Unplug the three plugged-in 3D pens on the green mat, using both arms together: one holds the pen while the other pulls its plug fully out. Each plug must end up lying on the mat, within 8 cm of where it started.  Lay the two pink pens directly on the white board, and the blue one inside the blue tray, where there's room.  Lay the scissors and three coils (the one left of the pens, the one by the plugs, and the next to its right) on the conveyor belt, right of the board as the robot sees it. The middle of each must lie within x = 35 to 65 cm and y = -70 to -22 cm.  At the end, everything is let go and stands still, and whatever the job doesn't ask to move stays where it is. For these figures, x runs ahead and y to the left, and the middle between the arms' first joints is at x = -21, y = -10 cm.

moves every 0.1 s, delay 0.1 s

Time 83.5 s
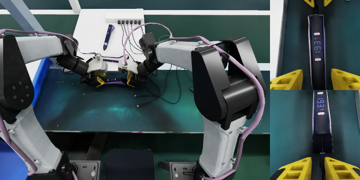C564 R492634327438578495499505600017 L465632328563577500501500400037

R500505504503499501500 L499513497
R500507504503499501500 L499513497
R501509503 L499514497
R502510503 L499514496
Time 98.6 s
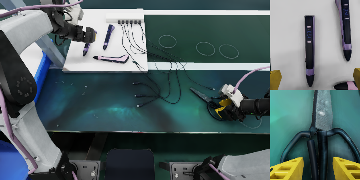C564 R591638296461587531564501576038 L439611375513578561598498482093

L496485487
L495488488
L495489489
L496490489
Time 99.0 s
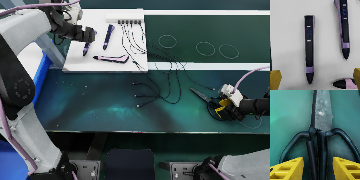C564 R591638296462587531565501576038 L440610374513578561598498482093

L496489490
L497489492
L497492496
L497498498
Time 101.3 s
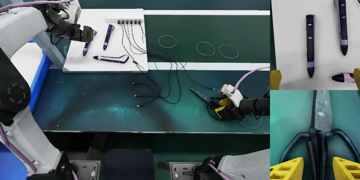C564 R590638296461587531565501576032 L439606371511578561598500482093

R500500500500500500476
R500500500500500500476
R500500500500500500476
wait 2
R500496500
R500492500
R500483500
R500474500
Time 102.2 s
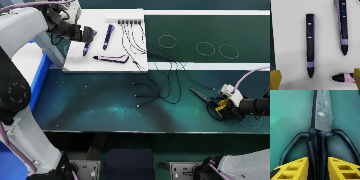C564 R590638296461587531565502576025 L439607371511578561598500482093

R501469501
R504467504502500498490
R504475504502500497490
R503483503
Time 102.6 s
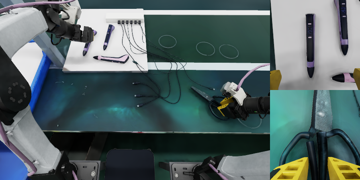C564 R590633296460586530565504576025 L439607371511578561598500482093

R502488502
R504488503
R505489504502500497490
R505489504502500497490
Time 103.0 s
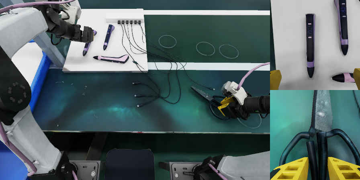C564 R589632295459586529565505576025 L439607371511578561598500482093

R505490504502500497490
R504493503
R502497501
hold
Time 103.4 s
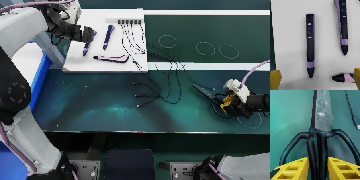C564 R590629297461587531565502576025 L439607371511578561598500482093

hold
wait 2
R498500510
R495500520
R493500533501506500490
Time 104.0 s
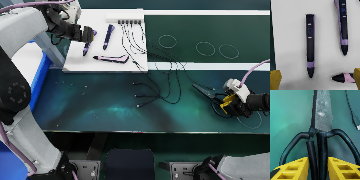C564 R590628298461587531564502577025 L439607371511578561598500482093

R493503540500511501490
R493506544500517502490
R495507547500520501490
R497506549500523501490
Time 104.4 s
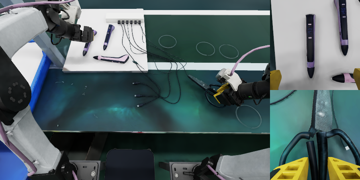C564 R585627308464587533569501573025 L439607371511578561598500482093

R499505551500524500490
R500505553501525500490
R500505553501525500490
R500505552502525500490
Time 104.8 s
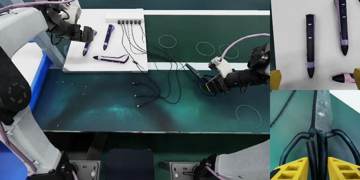C564 R581628322470588537581503558025 L439607371511578561598500482093

R501504554502525499490
R502504554503525499490
R502503555503525499490
R502503555503525498490
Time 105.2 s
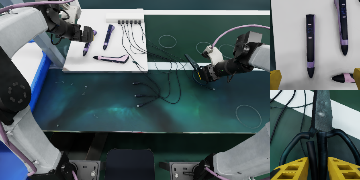C564 R577628335478589541591504541025 L439607371511578561598500482093

R501503555503524498490
R501503555504524498490
R501503554504524498490
R502504554504525498490
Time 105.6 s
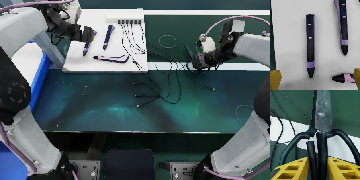C564 R574628350488589543597503522025 L439607371511578561598500482093

R501504554504525498490
R501505552503524498490
R501507549502524498490
R502511546501522498490
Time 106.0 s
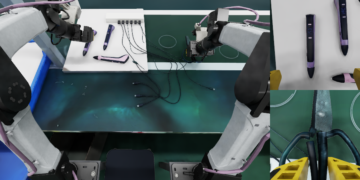C564 R571628365498589546600501503025 L439607371511578561598500482093

R503515540501520498490
R505516530501517498490
R506519523501512498490
R507518520501508498490
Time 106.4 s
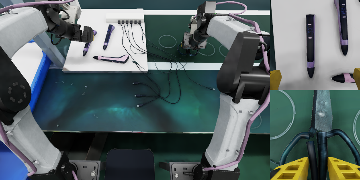C564 R569629376505589545599501487025 L439607371511578561598500482093

R507517520502506498490
R506516519503504498490
R506513516503503497490
R505513515503502497490
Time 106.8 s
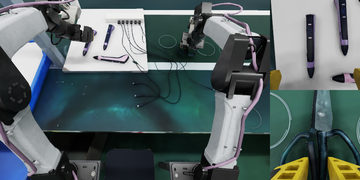C564 R569632379506590544599501483025 L439607371511578561598500482093

R506513515503502497490
R506515515503502497490
R506517514503502497490
R506516513503502497490
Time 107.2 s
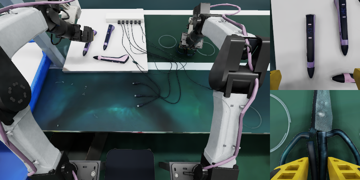C564 R569634381506590543599501483025 L439607371511578561598500482093

R506512512504502497490
R506508513505502497490
R506508513505502497490
R506508513505502497490
R506508513505502497490
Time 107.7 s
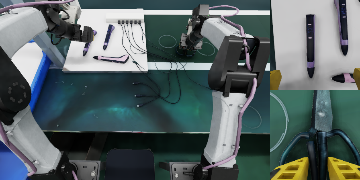C564 R569636381507590543599501483025 L439607371511578561598500482093

R505507511504502498490
R504505509503501498490
R503502506
R502501504
